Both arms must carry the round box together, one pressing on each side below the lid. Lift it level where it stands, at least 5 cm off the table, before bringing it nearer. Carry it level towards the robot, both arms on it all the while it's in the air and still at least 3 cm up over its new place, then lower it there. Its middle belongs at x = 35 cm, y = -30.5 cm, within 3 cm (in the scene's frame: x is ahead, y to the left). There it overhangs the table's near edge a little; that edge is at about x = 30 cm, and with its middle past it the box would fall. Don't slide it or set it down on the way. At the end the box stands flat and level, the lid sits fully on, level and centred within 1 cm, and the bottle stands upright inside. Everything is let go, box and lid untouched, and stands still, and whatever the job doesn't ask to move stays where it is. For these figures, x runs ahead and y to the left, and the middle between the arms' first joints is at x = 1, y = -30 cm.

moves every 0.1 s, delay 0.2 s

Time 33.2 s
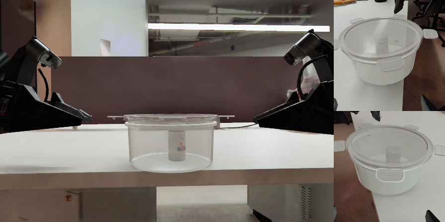C501 R535505329409526531532500595088 L467504334595527518519499402088

done
